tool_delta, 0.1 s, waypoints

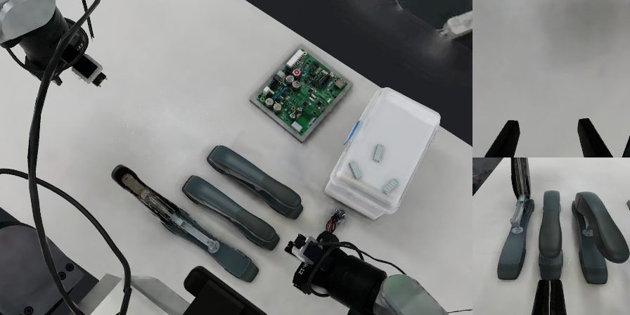R 117 998 82, -68 58 46, 56 0 83, 0. L -335 880 433, 0 100 0, -57 0 -82, 59. Camera 1090, 0 96 27, 100 0 0

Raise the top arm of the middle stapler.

R491500498498500501500 L501500500500500500501
